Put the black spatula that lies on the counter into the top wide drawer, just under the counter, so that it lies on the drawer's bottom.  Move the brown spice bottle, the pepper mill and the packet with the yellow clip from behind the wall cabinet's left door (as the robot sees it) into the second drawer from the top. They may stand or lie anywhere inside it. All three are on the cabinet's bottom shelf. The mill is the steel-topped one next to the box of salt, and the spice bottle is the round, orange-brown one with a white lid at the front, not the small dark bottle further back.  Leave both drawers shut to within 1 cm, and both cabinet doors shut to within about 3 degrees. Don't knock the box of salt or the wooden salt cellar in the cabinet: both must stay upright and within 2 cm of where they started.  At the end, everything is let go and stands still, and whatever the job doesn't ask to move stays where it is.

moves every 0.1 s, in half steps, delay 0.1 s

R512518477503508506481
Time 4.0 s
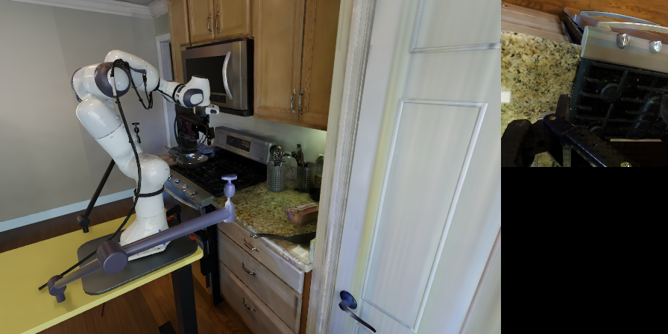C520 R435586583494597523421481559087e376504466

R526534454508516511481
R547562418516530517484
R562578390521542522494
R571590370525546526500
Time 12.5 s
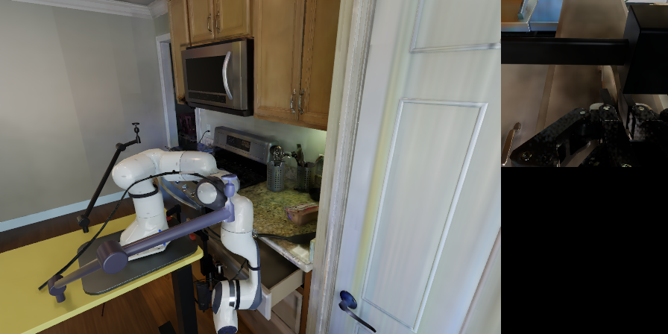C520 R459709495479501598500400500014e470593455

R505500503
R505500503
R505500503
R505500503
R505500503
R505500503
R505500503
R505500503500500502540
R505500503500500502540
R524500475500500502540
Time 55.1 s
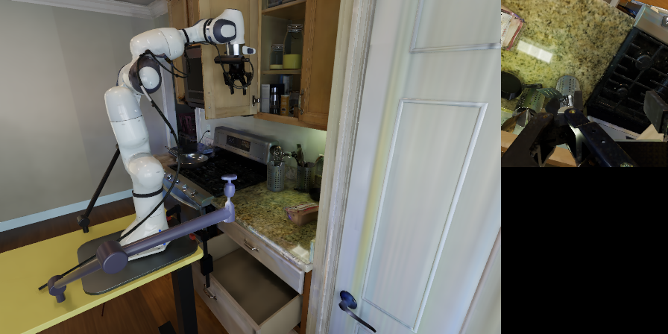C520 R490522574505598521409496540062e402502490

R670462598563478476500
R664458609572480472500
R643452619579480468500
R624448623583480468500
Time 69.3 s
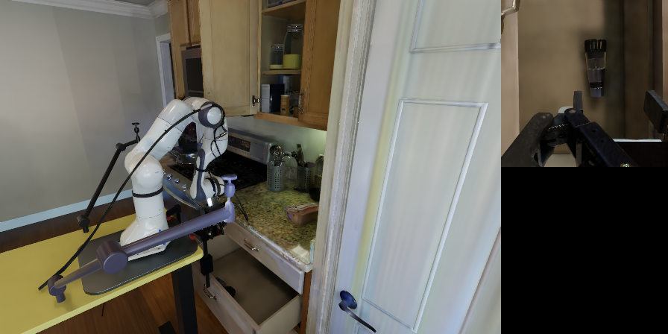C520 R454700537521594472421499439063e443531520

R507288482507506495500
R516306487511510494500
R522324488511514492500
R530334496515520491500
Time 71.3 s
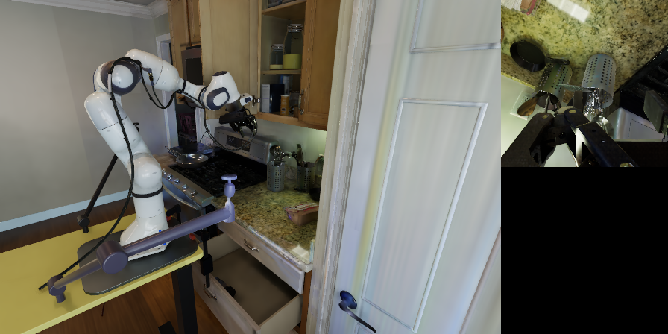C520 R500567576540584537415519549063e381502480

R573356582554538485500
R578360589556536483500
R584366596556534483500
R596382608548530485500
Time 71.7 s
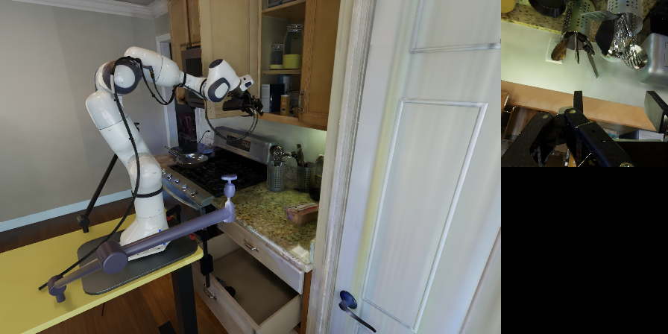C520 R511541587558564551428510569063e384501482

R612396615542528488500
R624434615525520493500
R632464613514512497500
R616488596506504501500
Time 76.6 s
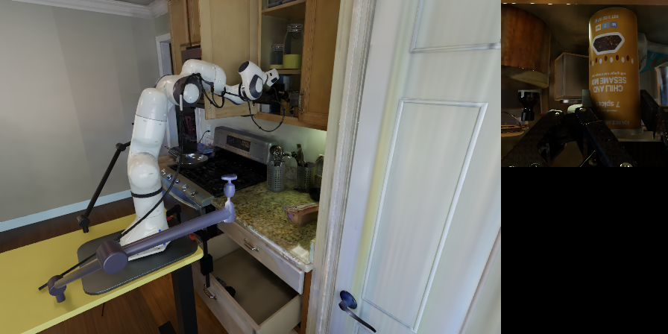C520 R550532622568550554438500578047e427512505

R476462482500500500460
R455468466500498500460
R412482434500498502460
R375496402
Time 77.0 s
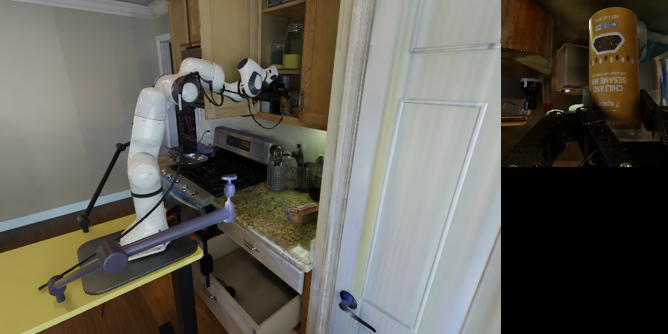C520 R548527620568550554438499579047e422509503

R359524372489490504490
R355554353480484504490
R378594342467476506490
R399626338457470508490
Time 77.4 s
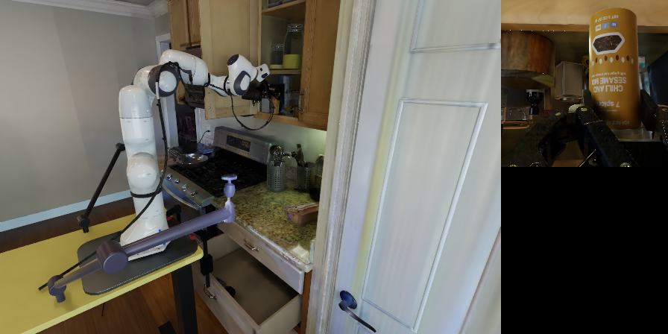C520 R533530608563555556433500575047e408503496

R418644341451464511490
R426648351452460513490
R429646363452458513490
R428642371454456513490
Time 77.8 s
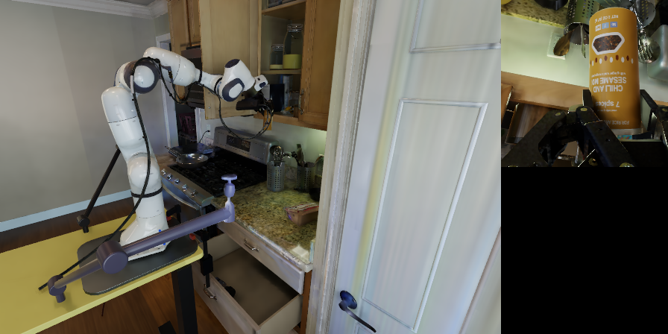C520 R522554583547575547420514559047e395501488

R425638378456456513490
R426636382456456513490
R426636382455454511490
R430638381452454507490
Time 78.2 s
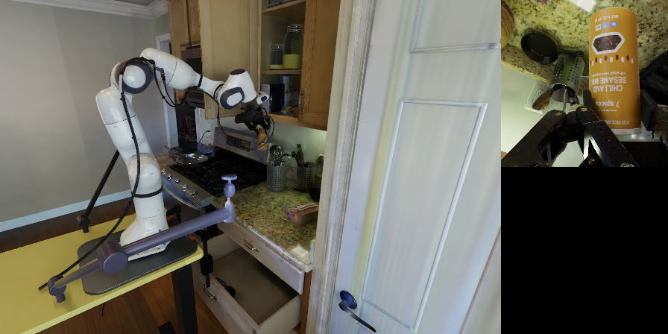C520 R513576565531589534409518537047e392501484

R433638383452454505490
R431638385454454503490
R431640385454454503490
R431640385453452501490
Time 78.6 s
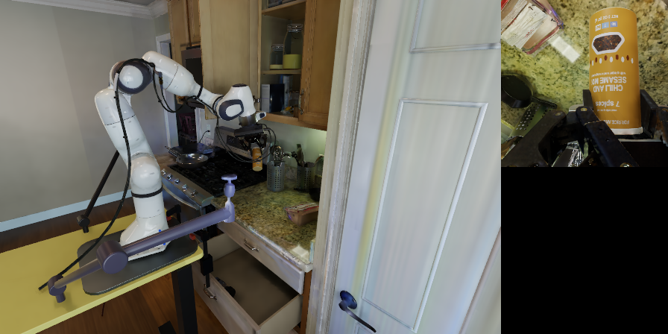C520 R506595550522596518403520515047e391501483

R433638387455452499490
R438638390456452496490
R444640391458452496490
R447644394458452496490
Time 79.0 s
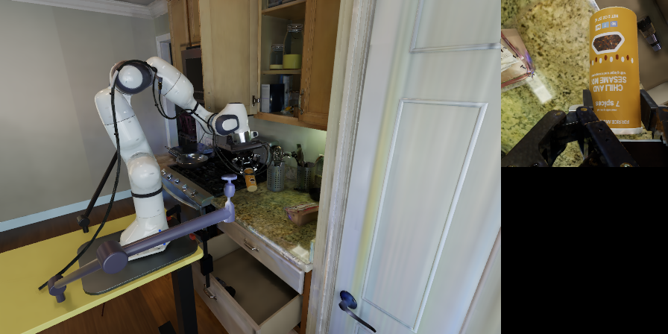C520 R495620531518598494403517484047e393501484

R448646400460452495490
R449646406461454497490
R452636420467460498490
R455626433471464499490
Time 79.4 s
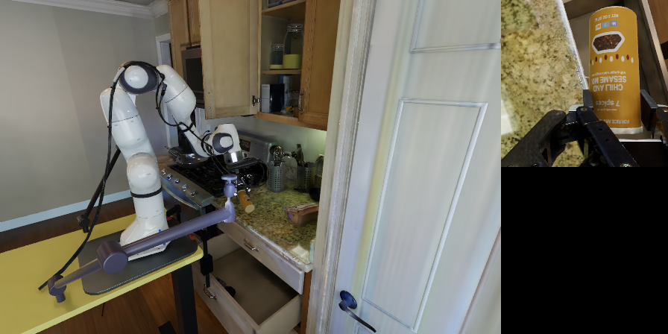C520 R488641514524594474410511458047e399501487

R460622449478470500490
R461620459482474501490
R465636468486478503490
R466650474489480504490
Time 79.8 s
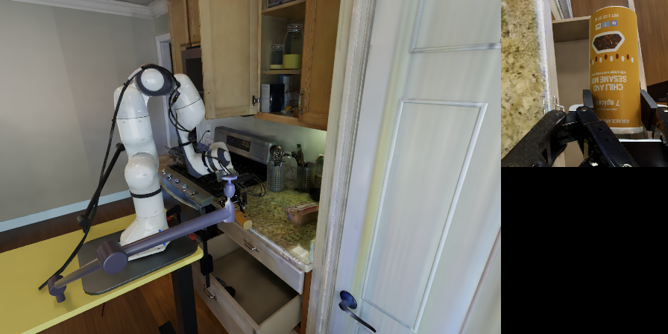C520 R483657503531588463418505444047e415505491

R474672483491484506490
R479692486493490507490
R487706496497496507490
R489716508500498508490
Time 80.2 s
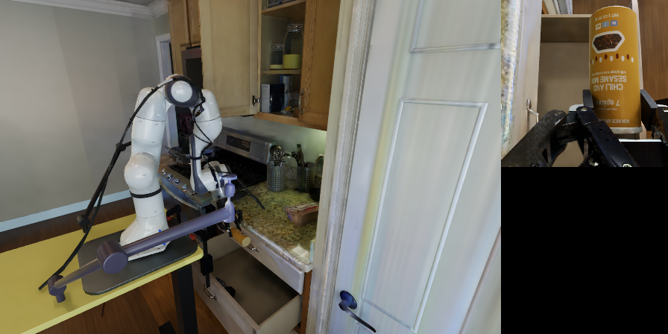C520 R481680499534585461422502437047e437517496

R491720516502500508490
R489722518502502508490
R489722516503502506490
R487720515503502506490e599708528
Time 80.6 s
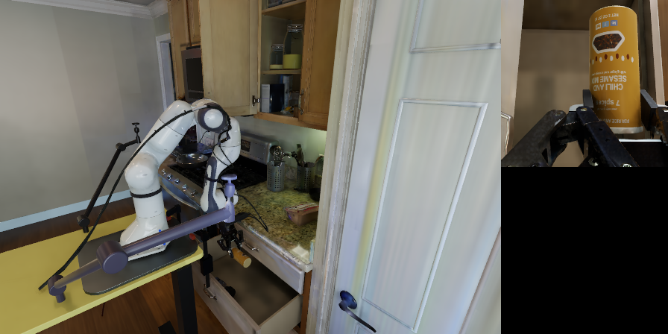C520 R482705499534585460423501436047e458537502

R484718513503502506490
R482716514503502507490
R481714516505502507490
R481712516505504505490
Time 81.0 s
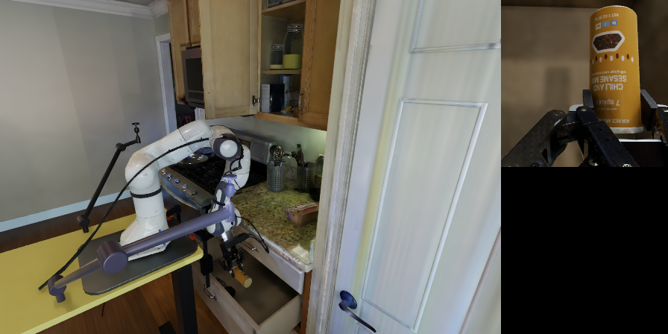C520 R483738499534585460423500436047e470569506

R480698514505504505490
R480684514505504505490
R480656514505502505490
R482634514505502505490e472630503
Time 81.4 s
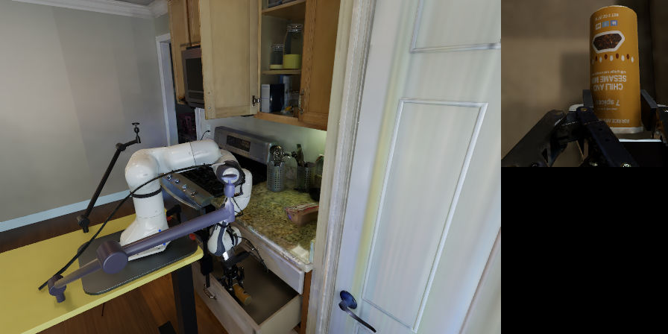C520 R482764499534585460422501437047e470594506

R483600516503500506490e474598505
R483578518503500507490
R480550522506500509490
R478530521506502511490
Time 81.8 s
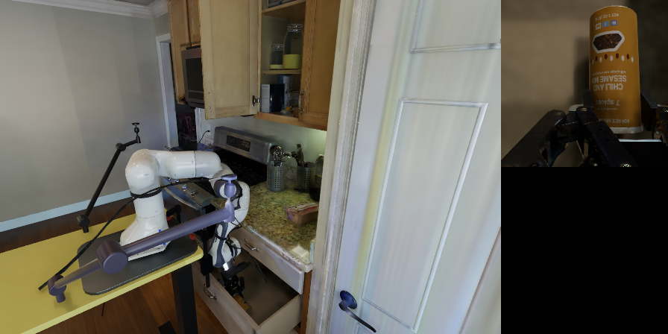C520 R483775498536584459423502437047e468606506

R475516517504502511490
R474508515504502511490
R472506516504502511490
R468506514505502513490
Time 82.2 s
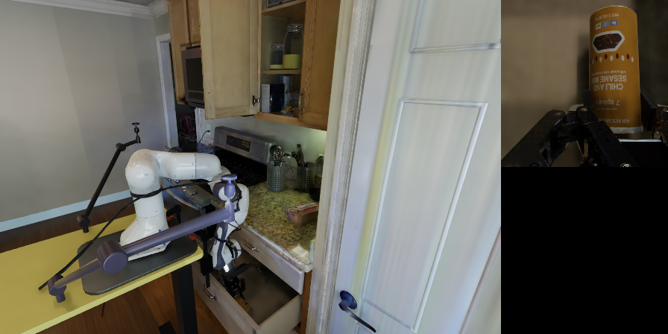C520 R484778499536585460423503437047e467609506

R474504511502502512490
R481502506502502508490
R488500502
R494500499
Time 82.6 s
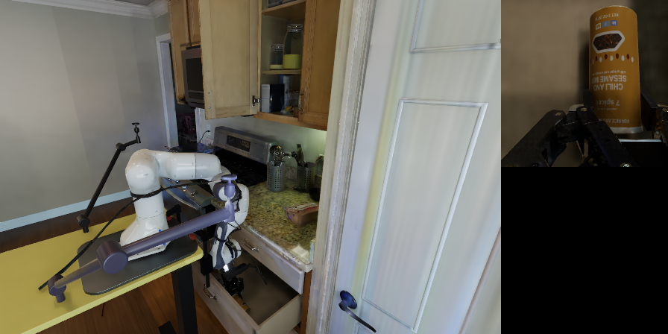C520 R481778501532587461423500437047e467609506

R496498499
R498498498
hold
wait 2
R500498498500500500516
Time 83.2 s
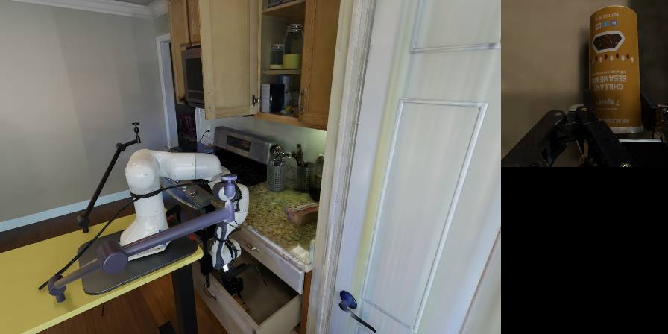C520 R480778501531587461422500437047e467609506

R500496498500500500516
R500464500500500500516
R502432500500500500509
R504376499
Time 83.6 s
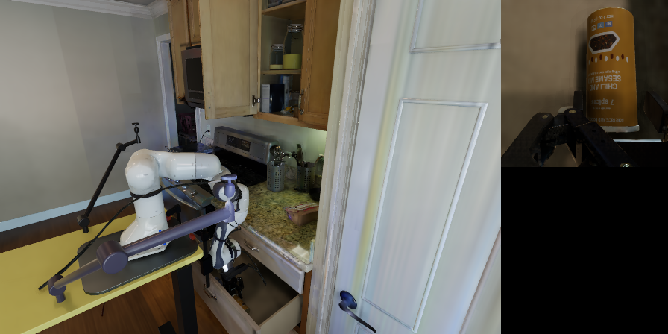C520 R480777501531587461422499437063e468605506

R506330499
R504296499e514296530
R499276496e499276527
R495268493
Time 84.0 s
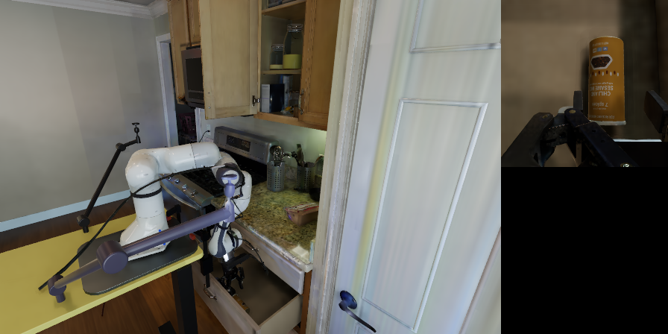C520 R481759502530587462423499436063e470589507

R491266494
R488268492
R490270492
R492272491
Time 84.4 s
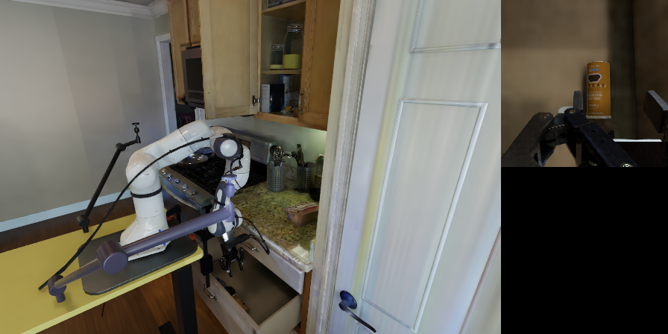C520 R481726502530587462422499438063e465556508

R495272493
R495272495
R495272495499500496500
R498276502503506495500
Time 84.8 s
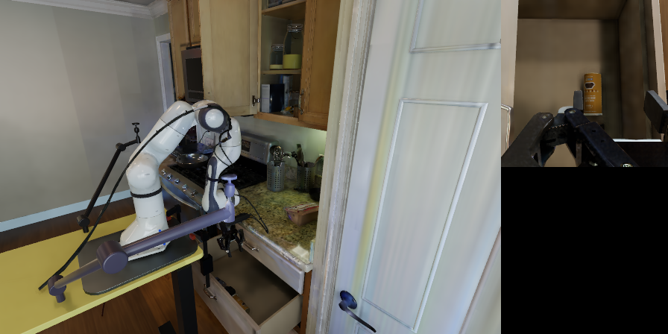C520 R481696502529587461421498439063e450529503

R502280510507512495500
R508298521511520494500
R511316526513524491500
R511336535517530493500
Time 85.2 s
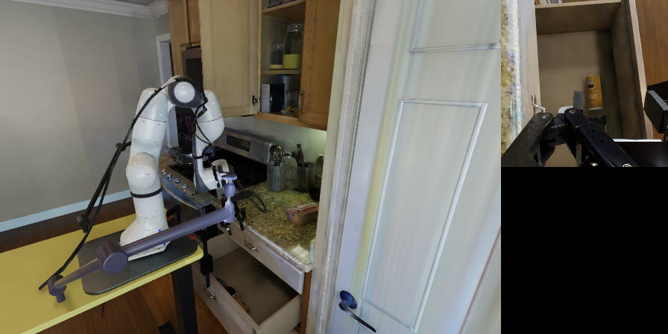C520 R483671505525589462415501447063e430511496

R513350538517536493500
R519350547521548494500
R526348558523558493500
R532338573527566495500
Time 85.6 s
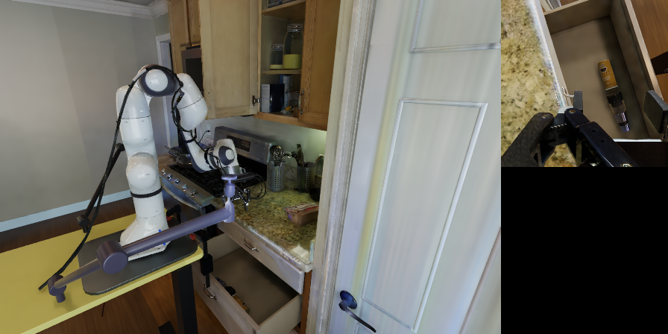C520 R487647514519594470404510473063e407502490

R539332584529572494500
R542330592532576496500
R543332594534580497500
R543336598535586499500
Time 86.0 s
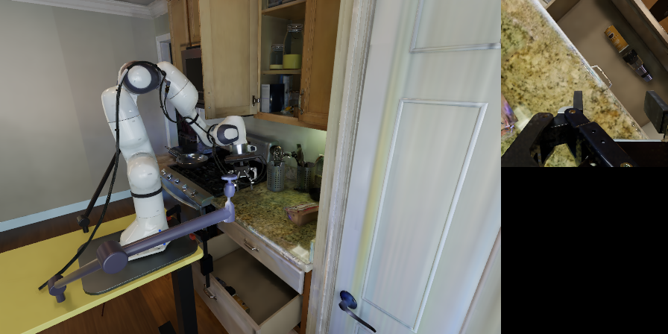C520 R493626526513597481401515507063e397501486

R544340600537588501500
R547346605539592503500
R547348607542594504500
R550354613544596506500
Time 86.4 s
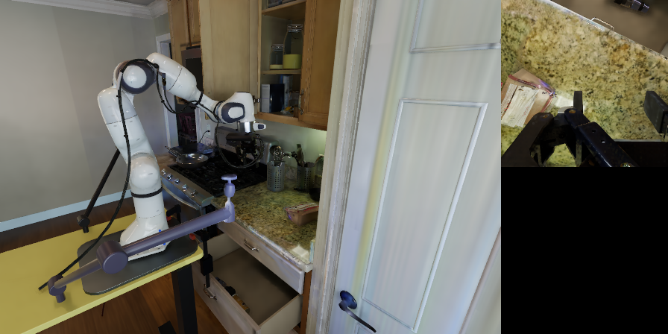C520 R501599544511599502419508558063e394501485

R551358616546598507500
R554364622549600511500
R555372628551602512500
R560380633553602512500
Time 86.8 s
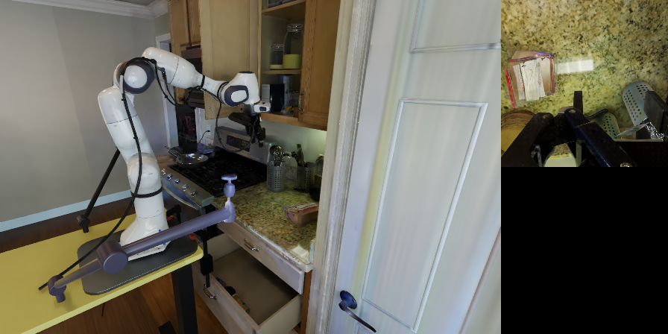C520 R509576561517596524457485589063e394501486

R565388638557604509500
R568396640559602509500
R565404638559600509500
R564412630557594509500
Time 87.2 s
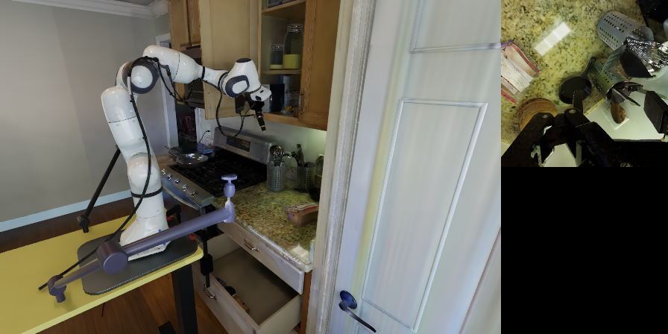C520 R517559578530587538500460592063e397501488

R563418624553588510500
R567428615546580507500
R573432612542576506500
R592438619538568505500
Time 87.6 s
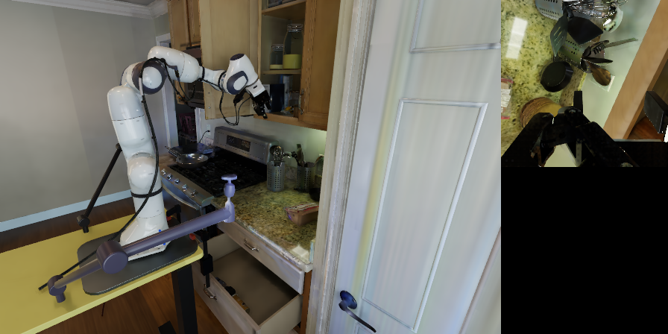C520 R524546595547576545538437568063e402502492

R610442625536560505500
R623458619525540503500
R631476611515524503500
R614492584507514505500
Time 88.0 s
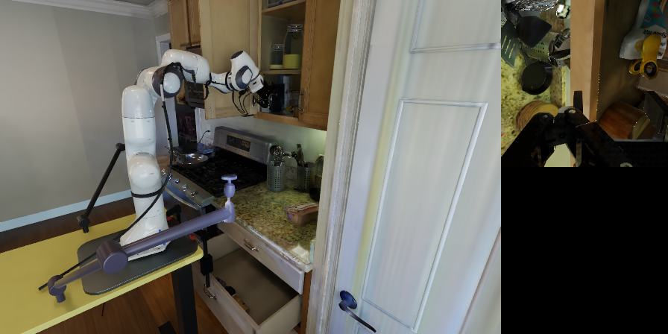C520 R538536612558569543554427543063e416506501

R593498561503510504500
R562500537499508504500
R537500521496506503500
R520500510496506503500
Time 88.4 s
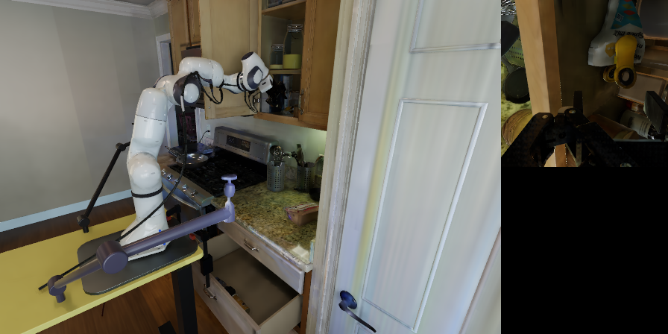C520 R547536619558568544555427541063e427512507

R513500504496506503500
R510504500494506503500
R510508498494506503500
R510508500496506503500
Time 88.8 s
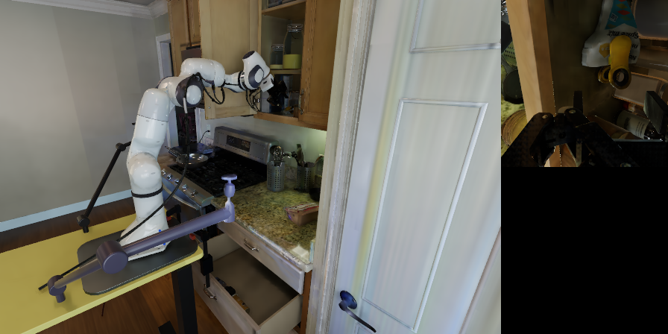C520 R548535620558569543556428541063e429514508

R509506502
R504504501
hold
hold
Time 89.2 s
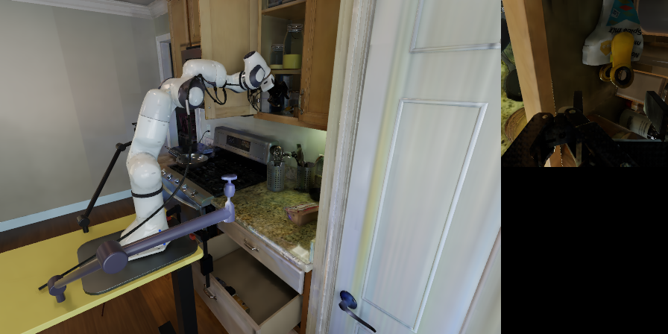C520 R550536620558570542557428540063e430515509

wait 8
R516506511500498500500
R535510524
R552514537500494500500
R566518548500492498500
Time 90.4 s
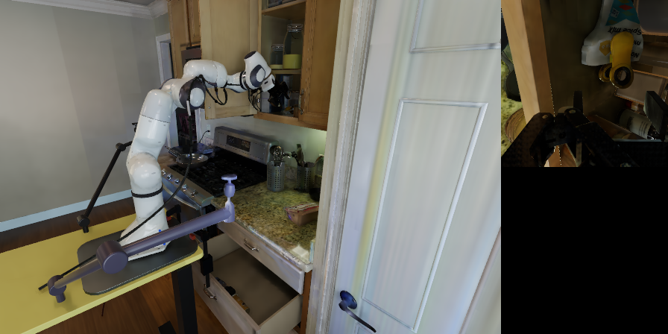C520 R551536621558570541557429540063e432516510

R564524549500492498500
R560526547500492498500
R551526541502494498500
R544524538501494496500
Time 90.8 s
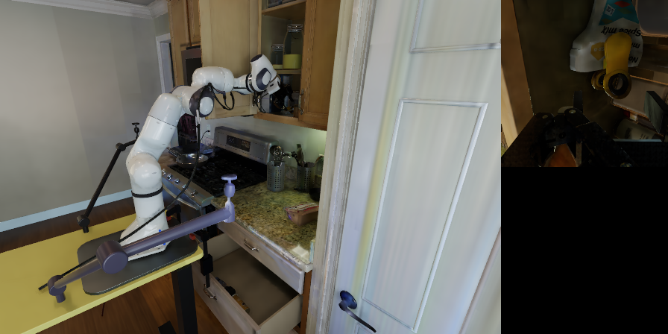C520 R558540625557571542558429541063e439523516

R537522534499494496500
R534522530499494496500
R525514524499496496500
R520506517
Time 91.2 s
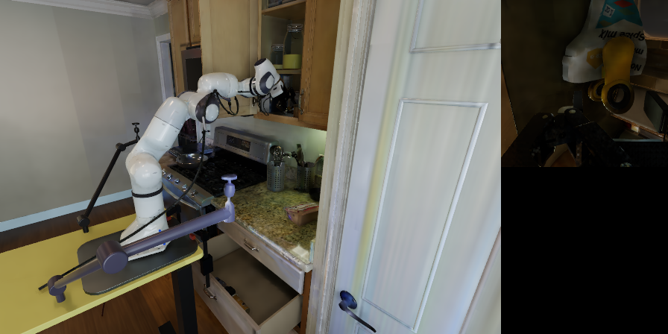C520 R562544629557570543557429541063e443529519

R514500511
R510498508
R507498507
R507500507
